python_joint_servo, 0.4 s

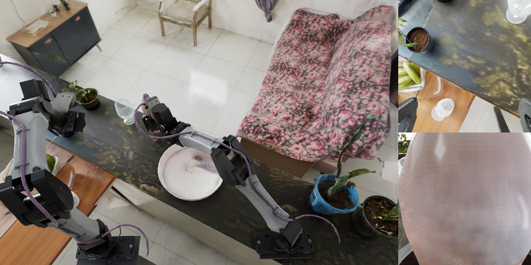R joints 46 148 122 3 10 6, 516 182 131, 76 53 -38, 56 -83 -3, 65. L joints 21 94 95 -60 5 25, 383 443 253, 50 11 -86, -5 -99 -15, 89. Camera -136 -26 914, 57 0 -82, -2 -100 -2
right.servo_j([0.800, 2.582, 2.133, 0.057, 0.180, 0.102])
right.gripper.move(0.065)
left.servo_j([0.368, 1.643, 1.650, -1.050, 0.079, 0.439])
left.gripper.move(0.089)

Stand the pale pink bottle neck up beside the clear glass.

right.servo_j([0.807, 2.719, 2.208, 0.350, 0.121, 0.016])
right.gripper.move(0.053)
left.gripper.move(0.090)
